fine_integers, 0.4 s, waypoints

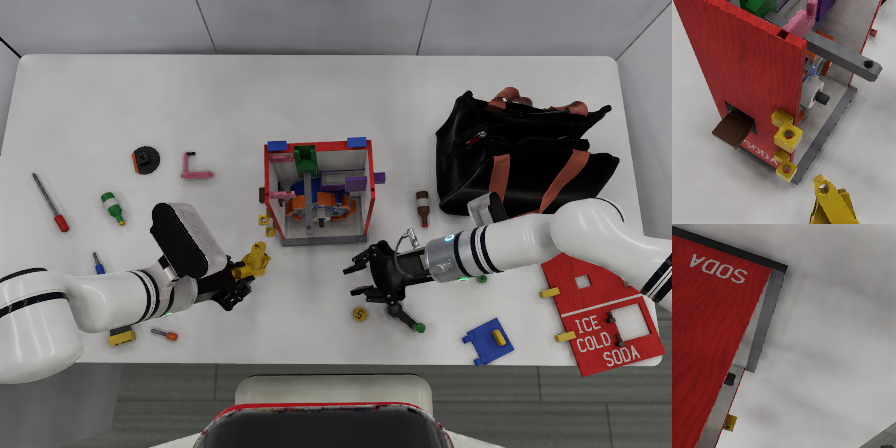R 253 -42 141, -6 73 -68, -91 -32 -26, 27. L 262 132 140, 25 -38 -89, -82 -57 1, 20. Camera 147 -11 866, 25 0 -97, -1 -100 0
25306,-4152,14079,-20385,12903,6360,2682,26216,13212,13976,25254,-13143,6071,1976

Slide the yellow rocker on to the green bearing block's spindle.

25293,-4147,14079,-20373,12908,6349,2718,25161,8141,11561,21792,-17950,8831,0
